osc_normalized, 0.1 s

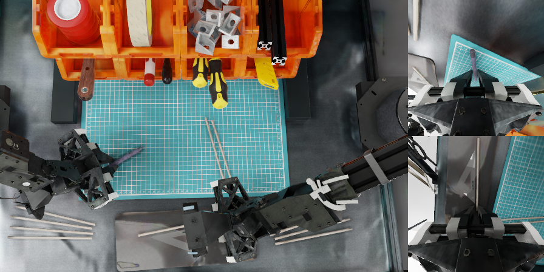R -197 -54 18, -7 35 -94, 98 18 0, 8. L -77 165 15, 17 -35 -92, 89 46 -1, 11. Camera -167 8 791, 19 -5 -98, -3 -100 5

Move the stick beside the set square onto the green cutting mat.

[-0.002, 0.001, 0.008, 0.002, -0.001, -0.010, 1.00, 0.004, 0.004, 0.000, 0.009, -0.001, 0.002, 1.00]
